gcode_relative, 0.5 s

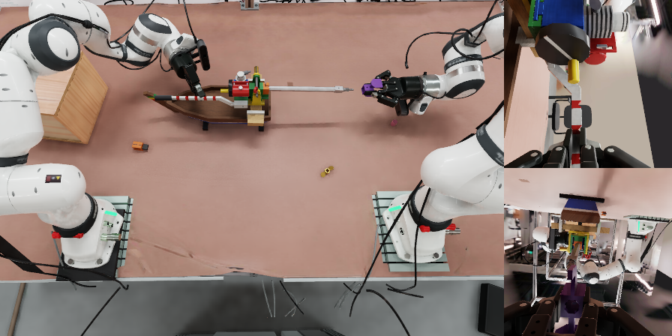R 397 -393 170, -5 100 4, -100 -5 -3, 24. L 378 165 178, -88 -47 2, 2 -1 100, 12. Camera -225 8 1027, 37 -1 -93, -2 -100 0

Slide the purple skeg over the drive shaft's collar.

T1 G91 G1 X-0.4 Y5.5 Z-4.0 A0.1 B0.1 C0.0 S0.2
T2 G91 G1 X0.0 Y0.0 Z0.0 A0.0 B0.0 C0.0 S0.0
